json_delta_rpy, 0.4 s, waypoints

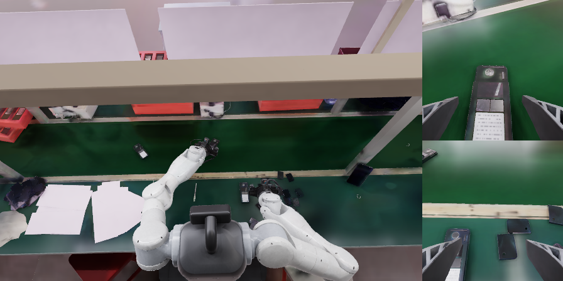R 346 -253 105, 70 1 -71, 2 -100 0, 71. L 650 1 32, 66 -36 -66, -48 -88 0, 71. Camera -172 -14 1354, 55 1 -84, -2 -100 -2

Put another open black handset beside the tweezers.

{"right": {"position": {"x": 0.1, "y": -0.1, "z": 0.0}, "rotation": {"roll": 0.1, "pitch": 0.0, "yaw": 0.0}}, "left": {"position": {"x": 7.3, "y": -4.4, "z": -19.8}, "rotation": {"roll": 0.4, "pitch": 0.0, "yaw": -0.5}, "grip": 0.91}}
